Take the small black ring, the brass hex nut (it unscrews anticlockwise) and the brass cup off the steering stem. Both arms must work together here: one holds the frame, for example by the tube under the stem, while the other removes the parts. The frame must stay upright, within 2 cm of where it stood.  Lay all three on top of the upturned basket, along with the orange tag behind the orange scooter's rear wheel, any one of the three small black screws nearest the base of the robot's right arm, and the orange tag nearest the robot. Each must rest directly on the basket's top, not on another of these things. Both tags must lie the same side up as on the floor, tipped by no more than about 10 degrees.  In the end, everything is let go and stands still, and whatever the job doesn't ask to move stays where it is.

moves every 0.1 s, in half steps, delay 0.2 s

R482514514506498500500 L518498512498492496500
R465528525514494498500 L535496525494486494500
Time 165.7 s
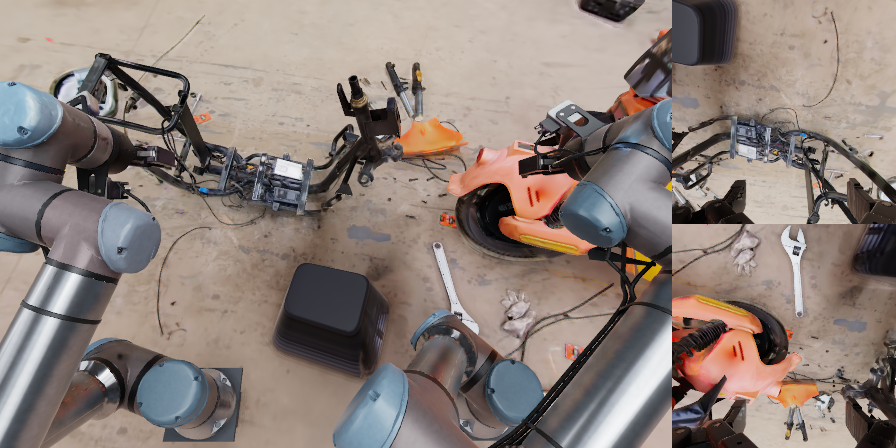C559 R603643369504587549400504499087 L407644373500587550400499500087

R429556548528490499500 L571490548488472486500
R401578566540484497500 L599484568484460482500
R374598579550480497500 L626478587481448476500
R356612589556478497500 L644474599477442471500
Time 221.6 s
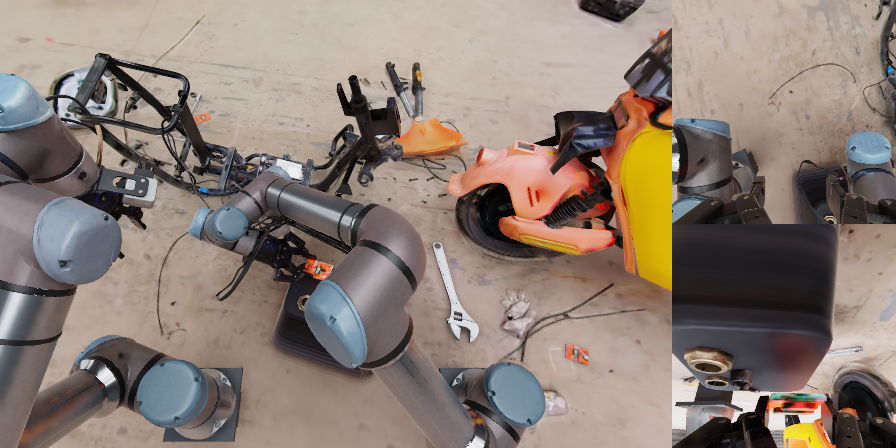C559 R485734356584553489513500599049 L407649333500600500540500591057

R498548498498494498490
R500532500
R500520500
R502512500
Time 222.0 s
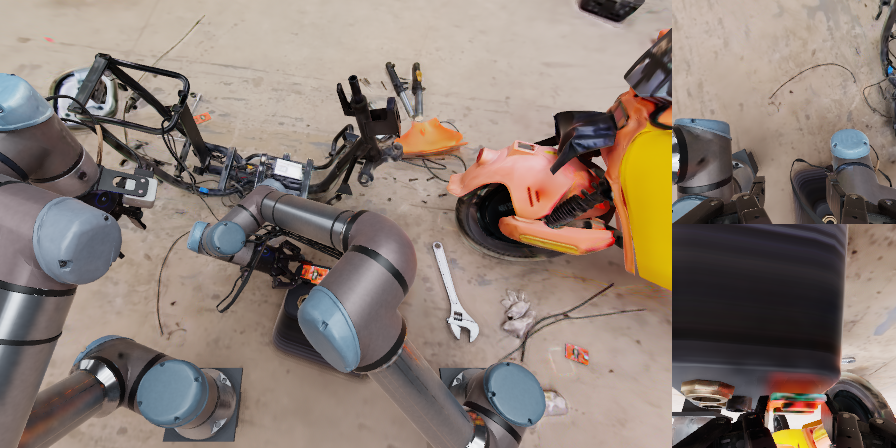C559 R484740355584553492509500600049 L407649333500600500540500591057

R502508500
R502506500
R502504500
hold
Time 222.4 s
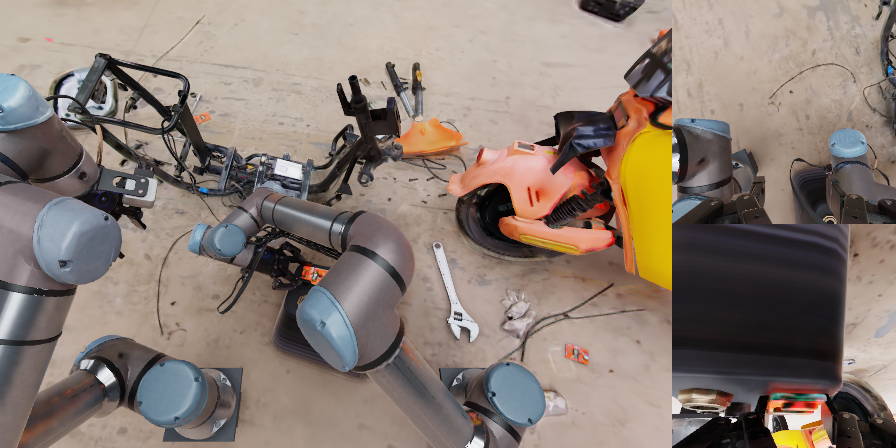C559 R484741355585553493508500600049 L407649333500600500540500591057

hold
hold
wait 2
R498498500500500500514
R498498500500500500512
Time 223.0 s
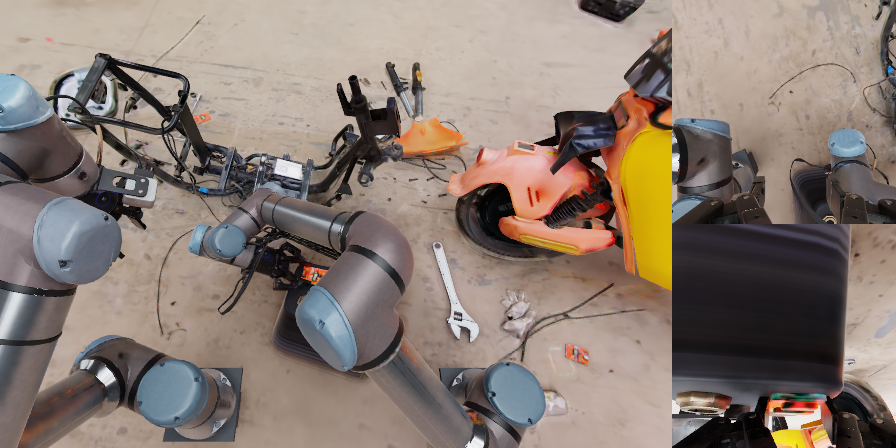C559 R484742355585553493508501600049 L407649333500600500540500591057

R498498500500500500512
R498498500502500500512
R498476500502500502512
R498456500
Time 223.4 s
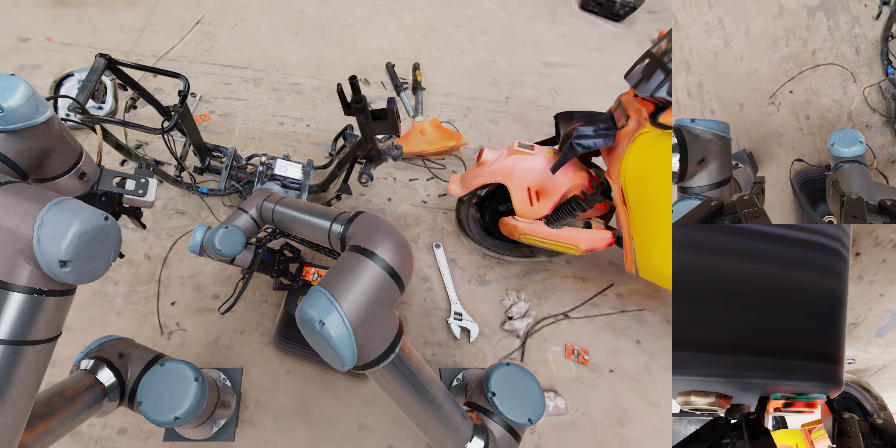C559 R484742355585552493508501600061 L407649333500600500540500591057

R504426500
R510402498
R540394495500502506500
R566392489500502508500
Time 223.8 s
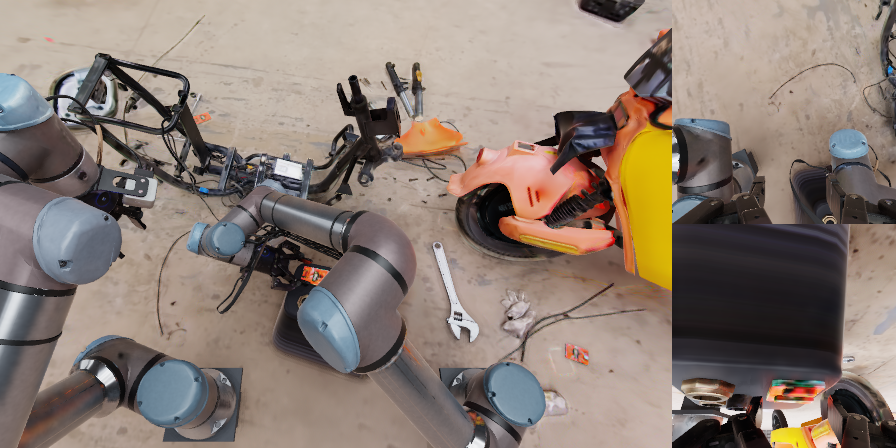C559 R484738355585553493508500600061 L407649333500600500540500591057

R614402483502504514500
R655414477502506520500
R689434474503508526500
R711454473503508532500
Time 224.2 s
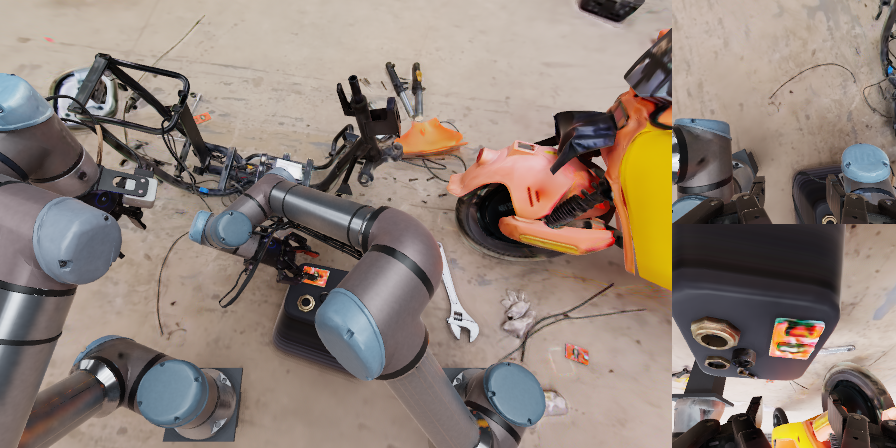C559 R491725354583555492509500600061 L407649333500600500540500591057

R725474471505510534500
R731492471505510538500
R733508471507510538500
R733520473507510540500
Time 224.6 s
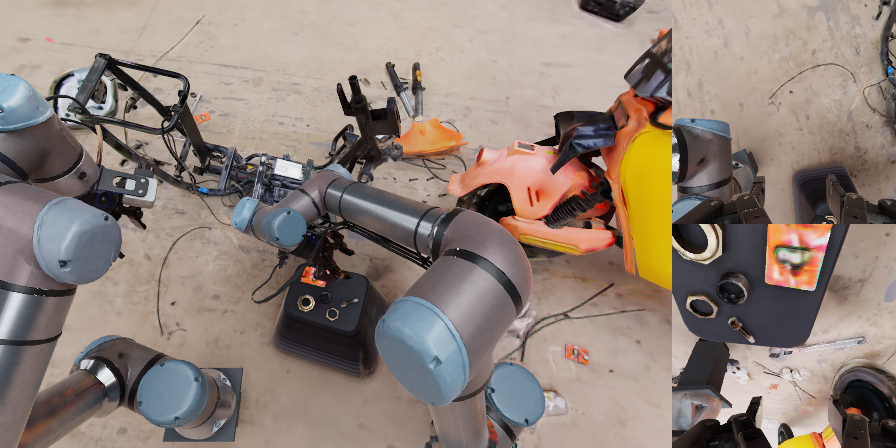C559 R515719351575565490513501599061 L407649333500600500540500591057

R733530473509512540500
R733538473509512542500
R729546471509512542500
R727552469509512542500
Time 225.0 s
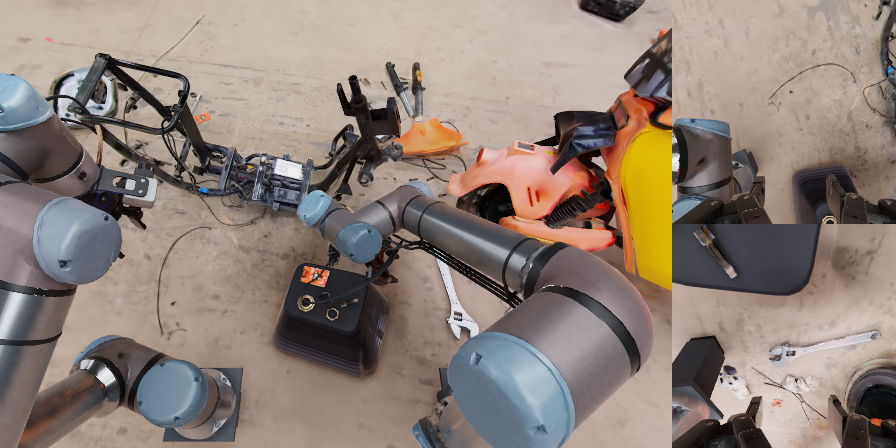C559 R547721348561578489518501598061 L407649333500600500540500591057

R725556467509510540500
R725560465511510538500
R723564461511510536500
R721566457511510534500
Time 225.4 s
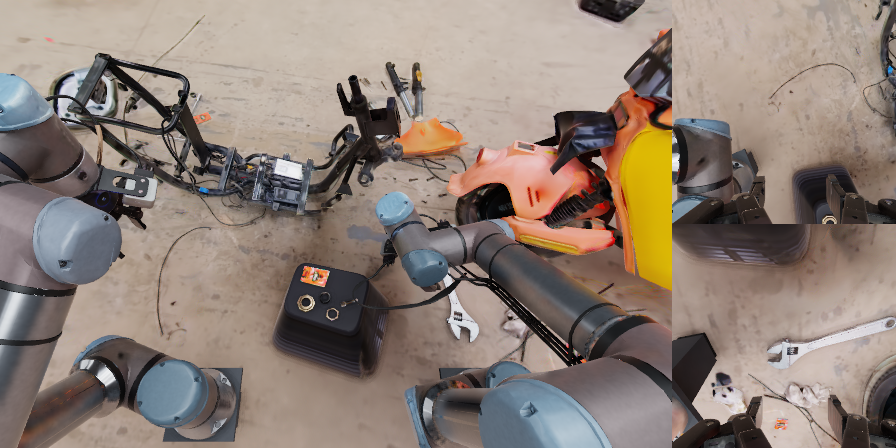C559 R575727345545588488523501597061 L407649333500600500540500591057

R719568453511510534500
R719570451511510532500
R717572447511508530500
R717574445511508528500
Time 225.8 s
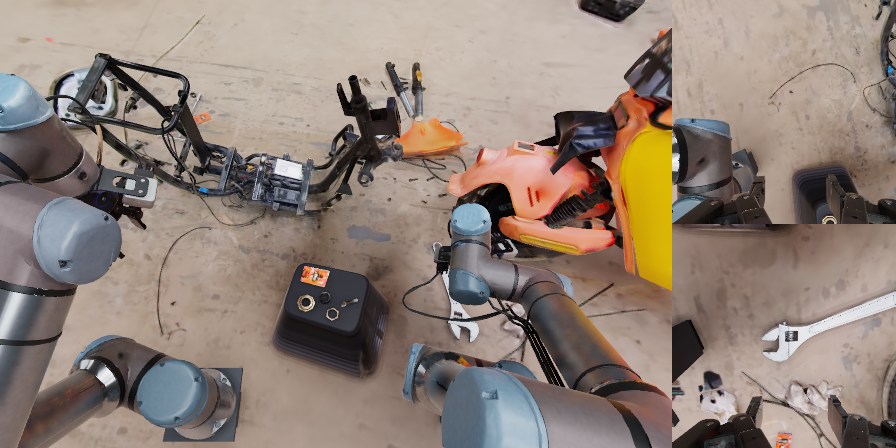C559 R602735341531595490527501596061 L407649333500600500540500591057

R715576441511508526500
R715580437509506524500
R714582433510506522500
R712586431508506520500
